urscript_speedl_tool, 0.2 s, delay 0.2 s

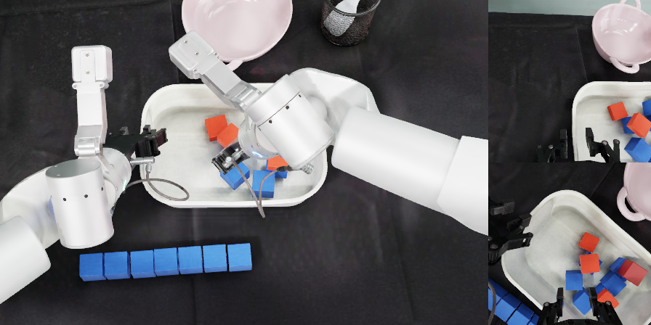R -12 995 391, -23 94 25, 73 0 68, 34. L -149 1004 416, 10 76 64, 99 -15 3, 25. Camera 1110, 0 94 35, 100 0 0

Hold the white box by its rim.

speedl(in_tool([-0.013, -0.006, 0.033, 0.02, 0.00, 0.01]), a=5) # right
rq_move(129) # right
speedl(in_tool([-0.026, 0.002, 0.036, 0.00, 0.00, 0.00]), a=5) # left
rq_move(169) # left
